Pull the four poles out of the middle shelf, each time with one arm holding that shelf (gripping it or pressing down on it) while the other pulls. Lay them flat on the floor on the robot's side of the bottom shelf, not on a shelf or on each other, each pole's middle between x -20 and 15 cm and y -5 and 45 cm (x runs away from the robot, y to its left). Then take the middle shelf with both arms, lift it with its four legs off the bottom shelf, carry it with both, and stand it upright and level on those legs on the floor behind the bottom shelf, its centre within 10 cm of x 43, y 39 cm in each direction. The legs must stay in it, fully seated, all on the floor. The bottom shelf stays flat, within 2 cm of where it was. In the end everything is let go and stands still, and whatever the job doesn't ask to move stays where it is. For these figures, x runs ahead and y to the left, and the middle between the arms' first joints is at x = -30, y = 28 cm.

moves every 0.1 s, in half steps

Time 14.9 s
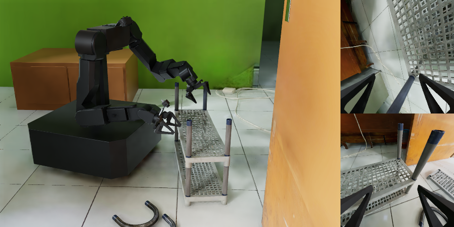C520 R509656626587538469467498406099e392652657 L549653735557580481424560526099e490623812

R499500498 L496484491501506502488
R498500492499498498500 L493470481501512506488
R495500485500496496493 L498450461501522506468
R491502478499494494493 L501440448503526505475
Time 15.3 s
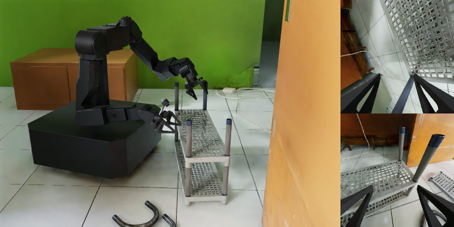C520 R510655627589535471470499405097e392652656 L546649732551583478424555534075e493621811

R491506478 L504454458502518504486
R486516471500498500492 L505474448500516504484
R484514472502492495492 L498484434503520510484
R482516469501496497495 L500486437502516508491e548470458
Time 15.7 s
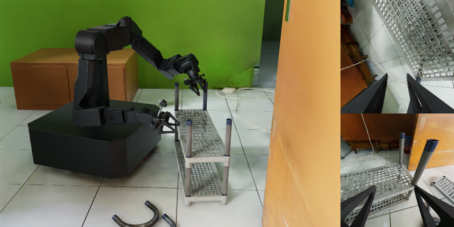C520 R509653624593529476475500403084e389651651 L546642723544586474428551547043e502617804

R483518466499498498491 L510486435500514504490e547468456
R489514474502494495491 L508500436504516507490
R487516469499494498495 L508502436502514508495
R488516463499496498491 L504502422500516509490
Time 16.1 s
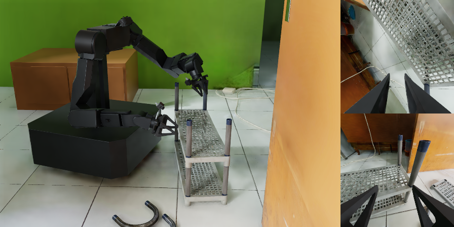C520 R508654619595525480480500402075e387649646 L548640711538588471432548555033e510612795

R495514471500496496491 L510508426502514508490e536474437
R498514470500496496495 L515510423503512505495e538468432
R499512467502494495495 L515510423504514504490
R497512463500494496495 L510514421504514507490
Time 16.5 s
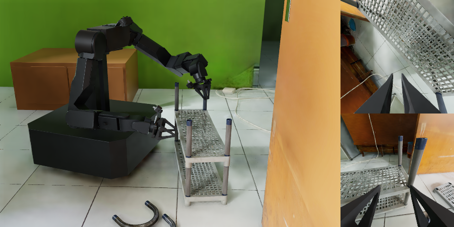C520 R507656616597520487487501401064e385646641 L550642695530590468437544564015e517606781

R501506462499496494500 L508514422502514508495
R501502462499496494500 L505518426502516508494e528458430
R498504461499494494500 L504524428504516509494e528446430
R497504463499496494500 L506522445506514504500
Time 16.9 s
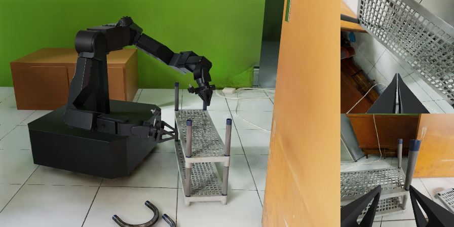C520 R507656611599514493493500400062e385644635 L550646682521592466444540572001e522599768

R500506460499496494500 L496530444505516506496
R506502463502494490500 L489542443506520508500
R506504463500496496500 L491534451506516508500
R510506466500496496500 L487536457505518506500
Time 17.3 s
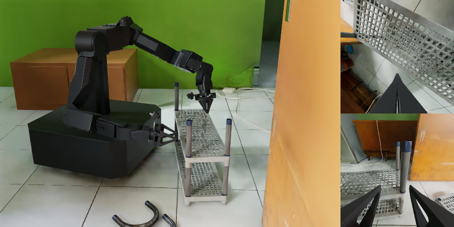C520 R508655606600508498498500400062e387641630 L548653672511593466452535581000e523593756

R512504470501494493500 L487548462505522506500
R510506466500496496500 L483548470507518505500
R511506468499494494500 L479550472507518505500
R513508469501492493500 L478556473504522507500
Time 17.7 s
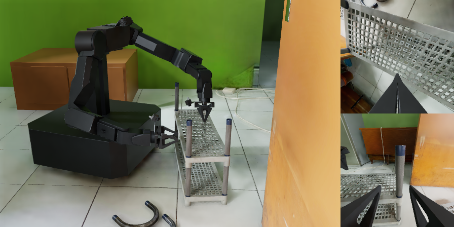C520 R509655602600500503503500400062e390639625 L544664666500594467463531588000e523589746

R513510469 L487542484505514502500
R506510477 L487542491505510502500
R501508493 L486544489502512504500
R500506500 L486540494505508502500
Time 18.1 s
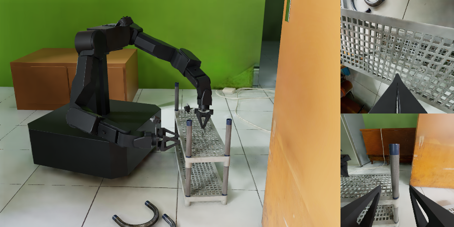C520 R511655599600500504504501400062e392638622 L542671665495595469471528591000e521589739

L482534496504506503500
L479534499500506504500
L480538505502504504500
L483530502
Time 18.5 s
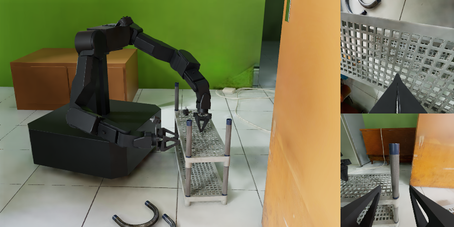C520 R511656598600500504504501400062e392638622 L540676665493595470473527593000e520590738

L487522502
L489518501
L486520503
L486522507
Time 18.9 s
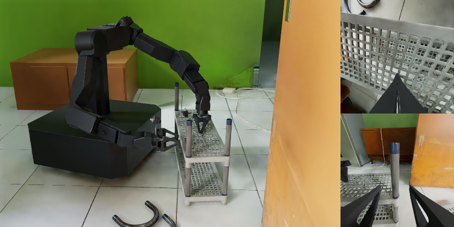C520 R510656598600501504504501400062e392638622 L539678665493595470474527593000e519591738

L484524508
L481528512
L482528513
L482528513
